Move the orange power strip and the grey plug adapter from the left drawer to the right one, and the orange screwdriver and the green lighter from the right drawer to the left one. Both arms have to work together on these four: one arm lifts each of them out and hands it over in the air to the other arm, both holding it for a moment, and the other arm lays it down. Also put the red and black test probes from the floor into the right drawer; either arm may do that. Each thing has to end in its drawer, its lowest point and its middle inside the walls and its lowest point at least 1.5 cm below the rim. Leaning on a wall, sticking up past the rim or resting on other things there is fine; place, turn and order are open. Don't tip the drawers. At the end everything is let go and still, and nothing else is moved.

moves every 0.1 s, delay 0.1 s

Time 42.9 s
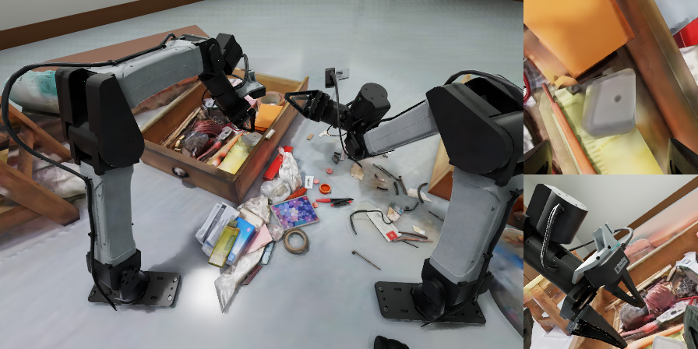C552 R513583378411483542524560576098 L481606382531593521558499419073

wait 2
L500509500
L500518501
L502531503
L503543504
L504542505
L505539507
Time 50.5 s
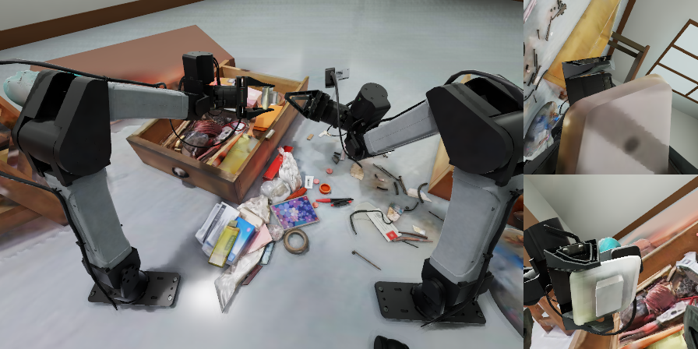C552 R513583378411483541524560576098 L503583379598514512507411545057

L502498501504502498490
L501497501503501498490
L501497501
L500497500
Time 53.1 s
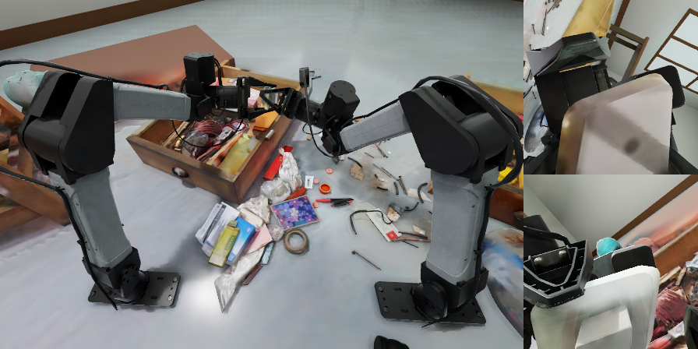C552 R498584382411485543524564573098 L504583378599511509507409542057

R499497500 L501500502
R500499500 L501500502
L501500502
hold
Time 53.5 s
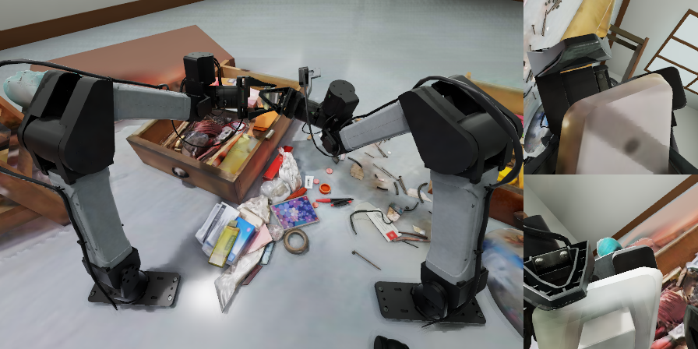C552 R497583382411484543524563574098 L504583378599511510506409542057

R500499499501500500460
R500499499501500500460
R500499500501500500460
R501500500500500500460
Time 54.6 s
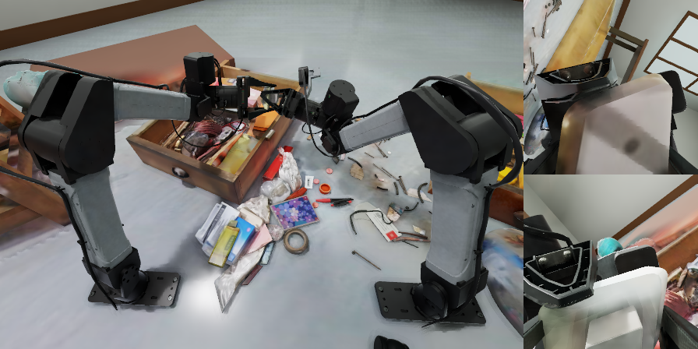C552 R497583382411484542524563574066 L503583379599512510506409542057

L500499500500500500520
L500499500500500500518
L500502499
L500505499
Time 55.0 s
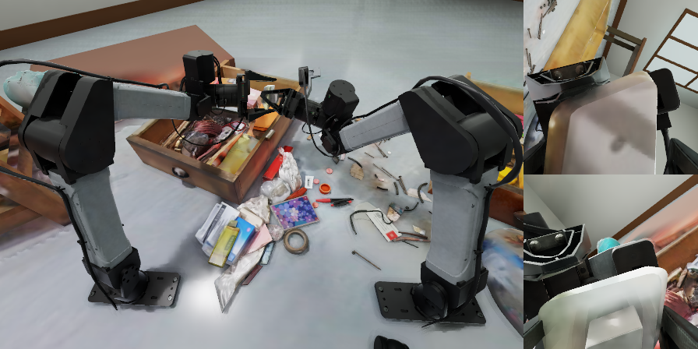C552 R497583382411484542524563574066 L504581379599511511506408540075

L499505499
R510500497 L490505501
R519499495 L481506503
R538498489500505500490 L484509496505503499500
R556493485500509499490 L488511490513505497500
R572489483500516497490 L500507484523508495500
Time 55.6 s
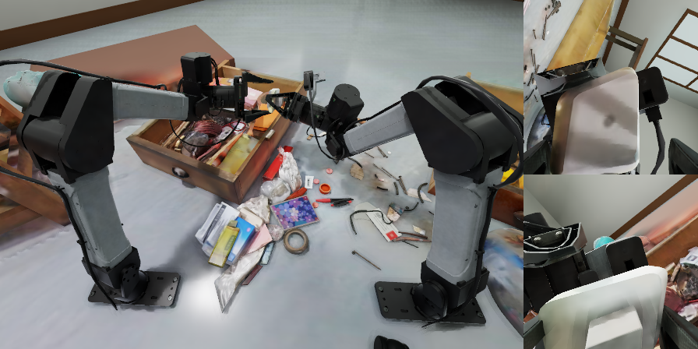C552 R503587380412487545527565571066 L501583379599511510506408539075

R577481483502519496490 L511503481530511493500
R577479484502522493490 L515502483527510494479
R578484487500524491490 L516504483522509495479
R579493490497526488490 L511503486514506497488
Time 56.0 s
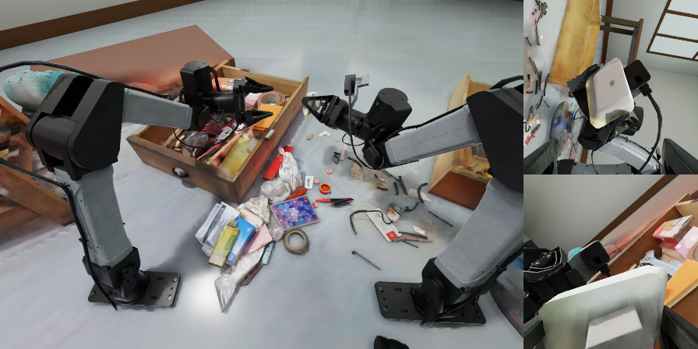C552 R528585375422493562543565562066 L503585377600504505503401516061

R580502491493527486490 L505502490508504498500
R580508491490528485490 L501503493504502499500
R579512490487528485490 L500506494
R580515488485528485490 L500507495
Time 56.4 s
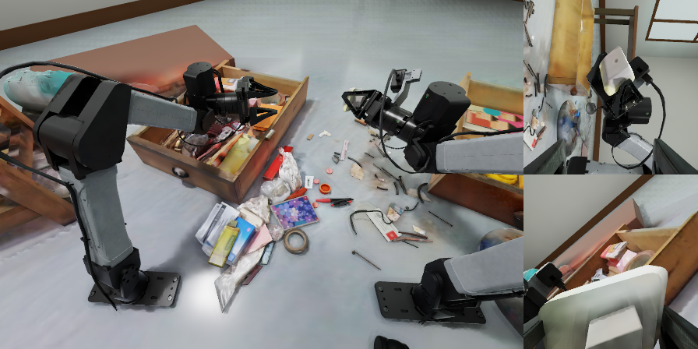C552 R554582373443504582566561544066 L505584375600501502501400506055

R580518487483527486490 L500507495
R581519486481526486490 L500506496
R580516486481525486490 L500504497
R579508486481524487490 L501502498
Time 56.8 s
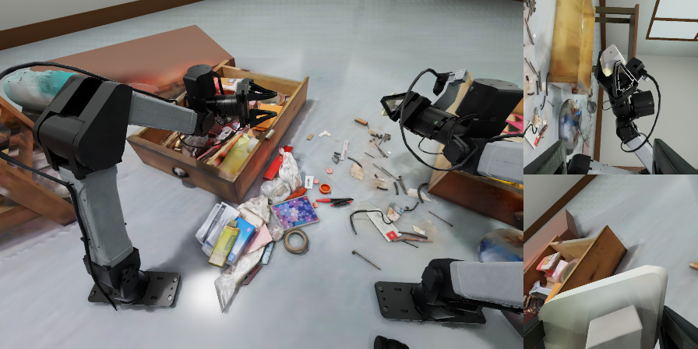C552 R581586370471524593582556512066 L504585374600501501501400506055

R578503485482522487490
R578502484481521488490
R578504483480519488490
R577509484477517490490
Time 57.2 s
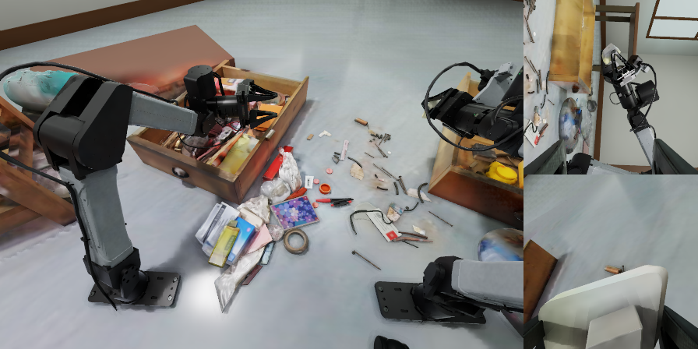C552 R607587367499542591587545481066 L505585373600501501501400506055

R577513483475516492490
R575512482475514494490
R574510481475513495490
R574509480475510496490
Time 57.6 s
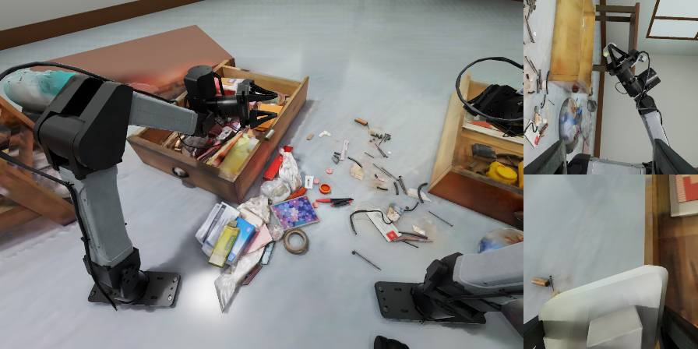C552 R634589364519561577584531455066 L505585373600501501501400506055

R573509480474509497490
R572511479474507499490
R570513478473505501490
R566521480474503503490
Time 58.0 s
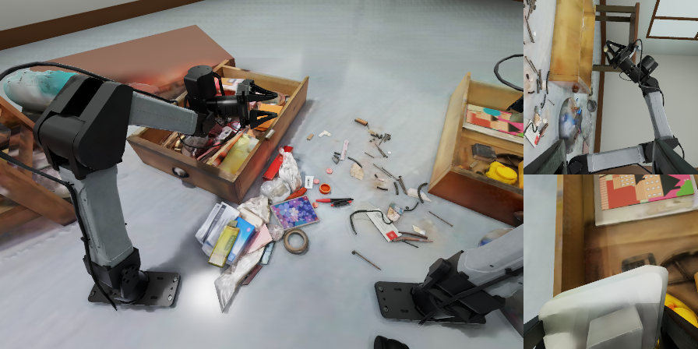C552 R661591361530575559579516440066 L505585373600501501501400506055

R562530482474501504490
R548548488477499505490
R536561494480497506490
R520567500485497506490
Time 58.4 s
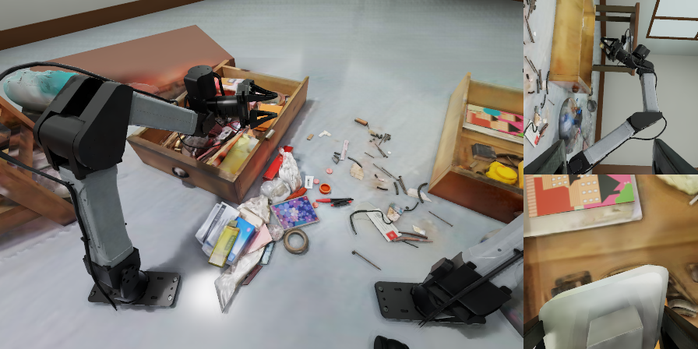C552 R685600360531585542576503436066 L505585373600501501501400506055

R513564507490497504490
R508551508495498502490
R510538511
R508529511
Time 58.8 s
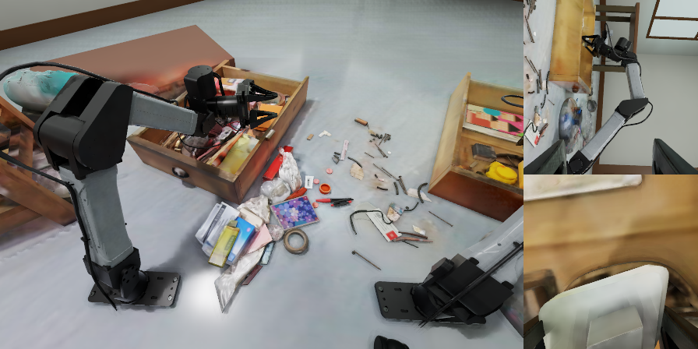C552 R690621361525592532577501437066 L505585373600501501501400506055

R505527510
R502527508
R500525507
R499518505
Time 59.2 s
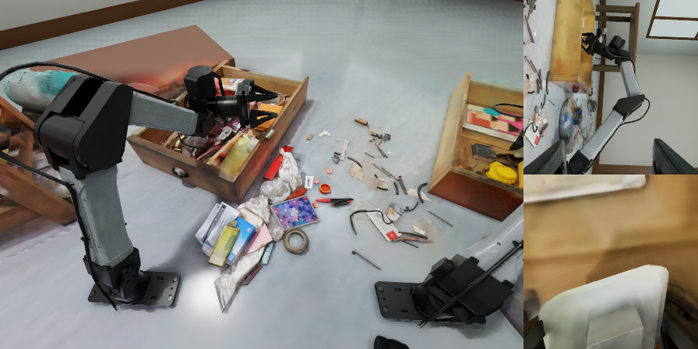C552 R692628363526591533578500437066 L505585373600501501501400506055

R498512503
R498507503
R497506502
R496506501
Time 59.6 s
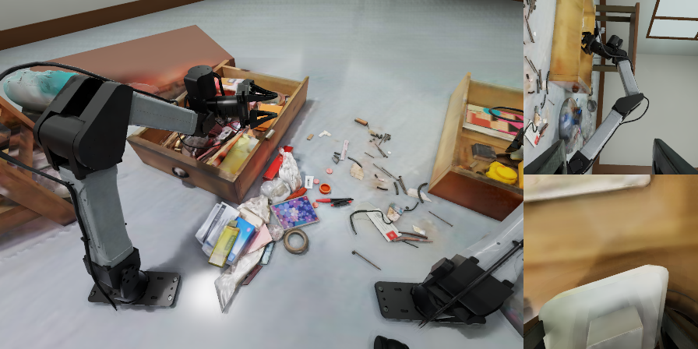C552 R692630363527590533578500437066 L505585373600501501501400506055

R496506501
R496506501
R497504501
R498503500
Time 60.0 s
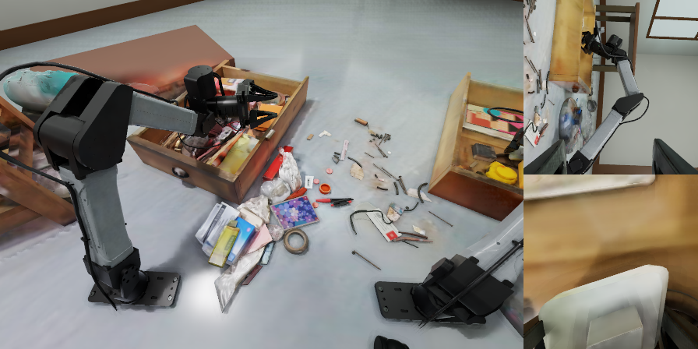C552 R692631364526591533578500438066 L505585373600501501501400506055

R499503499
R500502499
hold
hold
R500501499500500500514
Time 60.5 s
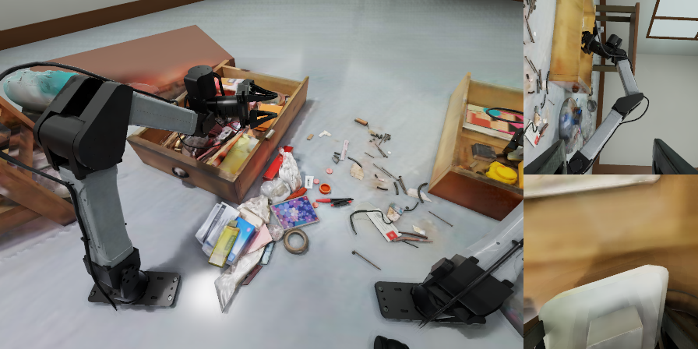C552 R691631364526591533578500438066 L505585373600501501501400506055

R500501499500500500511
R500501499500500500510
hold
hold
